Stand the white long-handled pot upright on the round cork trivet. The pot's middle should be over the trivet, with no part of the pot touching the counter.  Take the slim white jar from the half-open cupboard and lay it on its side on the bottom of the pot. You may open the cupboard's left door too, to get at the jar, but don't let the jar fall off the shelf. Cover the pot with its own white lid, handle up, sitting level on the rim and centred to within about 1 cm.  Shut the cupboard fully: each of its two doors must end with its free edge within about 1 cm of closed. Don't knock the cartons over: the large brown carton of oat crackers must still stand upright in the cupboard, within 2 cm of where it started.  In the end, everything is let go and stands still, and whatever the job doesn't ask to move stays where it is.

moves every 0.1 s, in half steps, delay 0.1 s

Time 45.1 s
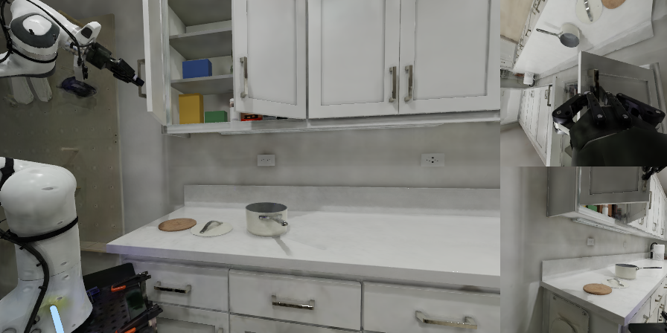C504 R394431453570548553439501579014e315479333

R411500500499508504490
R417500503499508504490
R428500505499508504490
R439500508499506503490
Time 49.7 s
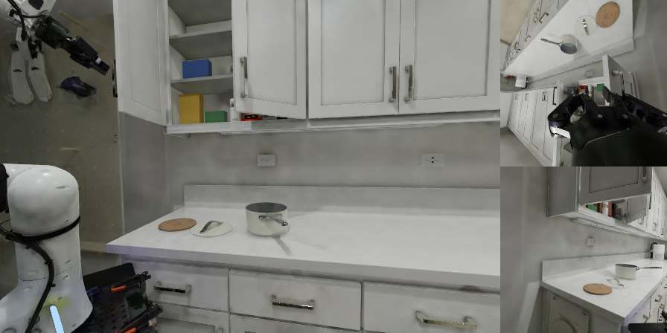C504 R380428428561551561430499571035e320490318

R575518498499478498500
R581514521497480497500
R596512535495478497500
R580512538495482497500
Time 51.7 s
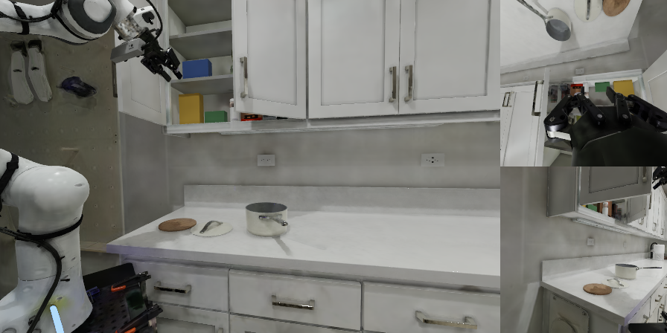C504 R430428449538553576411498546052e349462318

R549504602495494497506
R550504606495494497506
R555502613496494495505
R542506602497494497500
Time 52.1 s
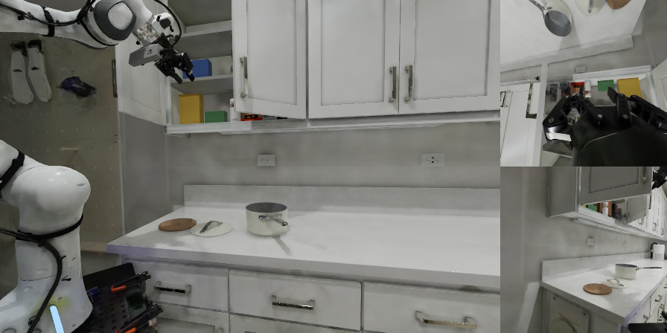C504 R439428457538553576411498546059e355455324

R543506608497492497506
R542506613497492497506
R544506620499492496505
R534508609497492497500
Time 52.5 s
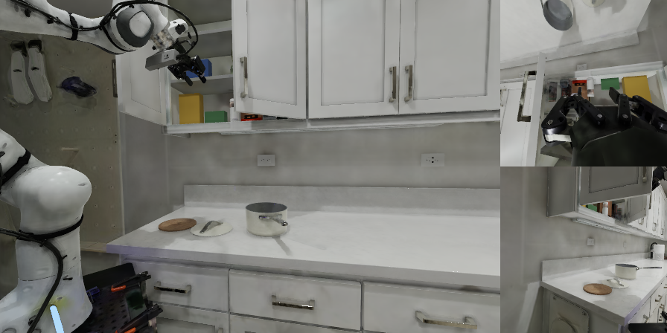C504 R448427466538552576411499545065e360449330

R530510616499492498506
R528510621501492497506
R529510632503492497505
R520514618501492497500
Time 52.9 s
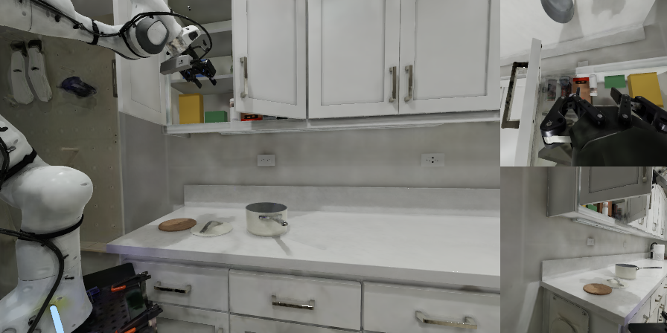C504 R456427475539551577411499545071e366444338

R517516625503492497504
R514518630505492496500
R513518639508490493500
R506520625506492494500
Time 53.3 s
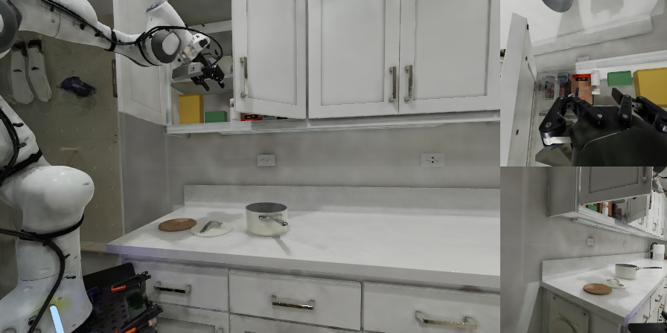C504 R462427485539548579411499545075e372440346

R503522630506492494500
R501522635506492494500
R502522645508492493500
R495524630507492496500
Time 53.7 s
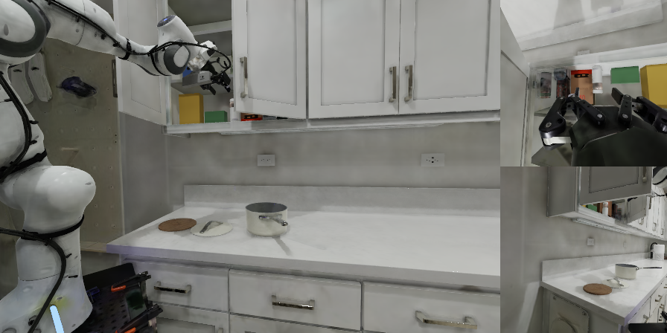C504 R468428496541543581411499545075e376438354

R496530634507492496505
R497532636505492496505
R491530625504492494500
R493538631501492496500
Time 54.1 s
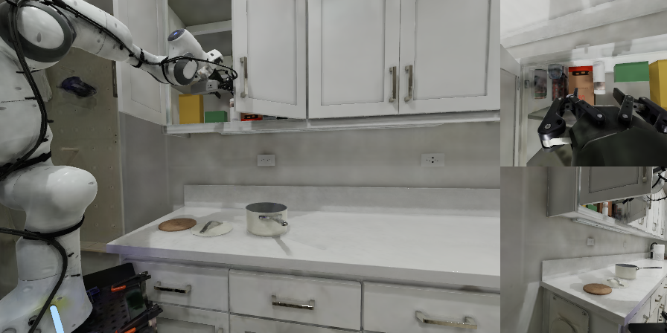C504 R473430507541538583411499545080e381437364

R494544635501492496500
R492546633499492496500
R491546630499492496500
R480536610497492497500
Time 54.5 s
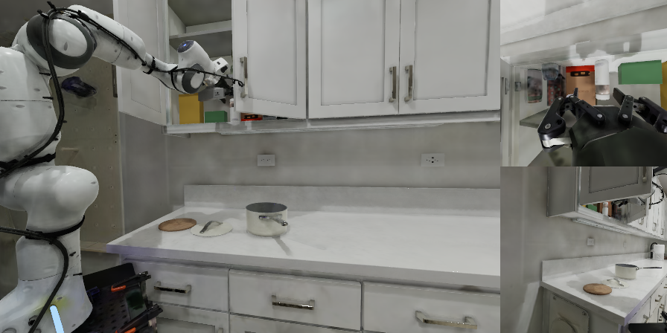C504 R478434517541537583410499545080e384437374

R477534602499494496500
R473530596499494498500
R470532594499492498500
R465530585497492499500
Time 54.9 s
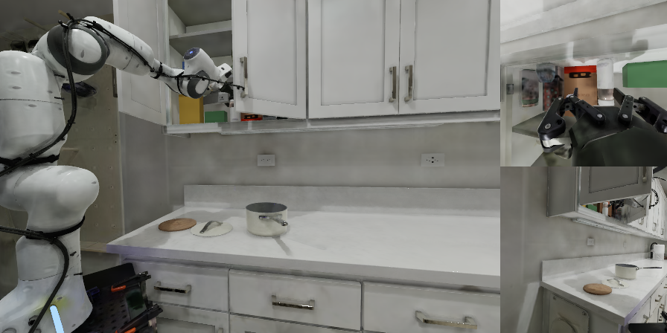C504 R481436524541537583411499545080e386438381

R464532582497492497500
R463532580497492497500
R461532578497492499500
R461532578497492499500
